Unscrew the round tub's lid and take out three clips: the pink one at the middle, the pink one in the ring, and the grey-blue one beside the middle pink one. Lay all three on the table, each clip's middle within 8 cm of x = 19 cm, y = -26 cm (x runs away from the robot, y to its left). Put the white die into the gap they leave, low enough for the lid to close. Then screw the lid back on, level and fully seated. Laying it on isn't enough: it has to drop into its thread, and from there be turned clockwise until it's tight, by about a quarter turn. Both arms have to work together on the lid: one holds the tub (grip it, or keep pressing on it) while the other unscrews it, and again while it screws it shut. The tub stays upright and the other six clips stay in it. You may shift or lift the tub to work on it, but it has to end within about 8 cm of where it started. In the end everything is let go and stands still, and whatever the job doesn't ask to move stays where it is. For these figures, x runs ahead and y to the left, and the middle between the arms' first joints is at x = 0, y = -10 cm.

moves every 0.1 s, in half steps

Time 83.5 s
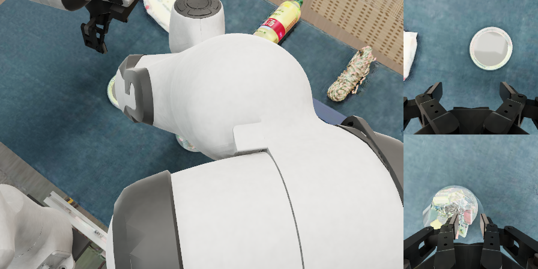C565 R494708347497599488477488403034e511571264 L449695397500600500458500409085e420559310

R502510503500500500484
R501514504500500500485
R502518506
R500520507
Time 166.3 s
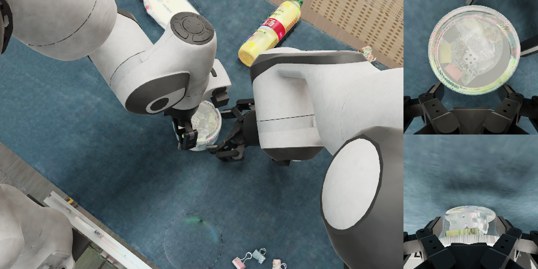C565 R504719351433570525465500406080e548581269 L483716350486599495539501408080e437562309

R481508501 L523510494
R480508502 L524510495
R478508501 L525508497
R480510500 L524508495500488500500
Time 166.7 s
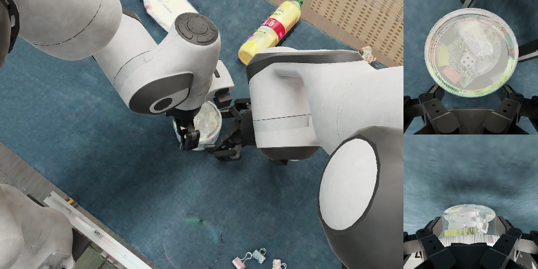C565 R503719351434570525465500407080e547581269 L484716350486599494539501408080e438562310

R479512498 L525508494499478498500
R478512496 L525508497499484498500
R478514496 L524506500499492498500
R476514497 L522506507498512497500
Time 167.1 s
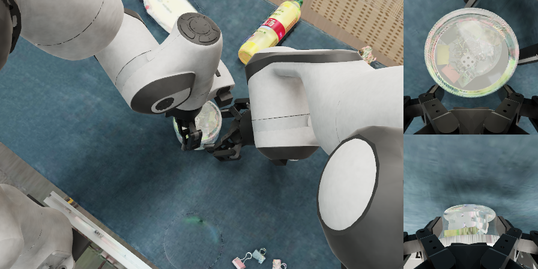C565 R503719351434571526464500407080e547581269 L484716350485599494544501410080e439562310

R476514497 L520506510498528497500
R477514499 L519506516498542497500
R477514499 L518506519500550497500
R478514501 L518506519499554496500
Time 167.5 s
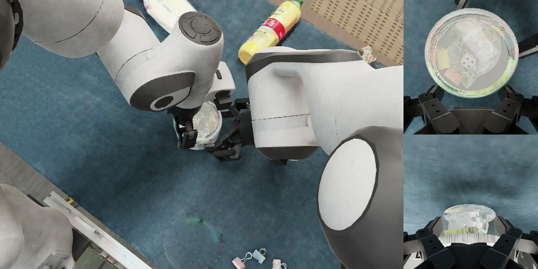C565 R503719351434571526464500407080e547581269 L484716351483599496527501404080e439563310

R477514502 L520506518499556496500
R477512502 L523508518498558494500
R478512503 L524508517500558493500
R478512503 L526508516500558490500
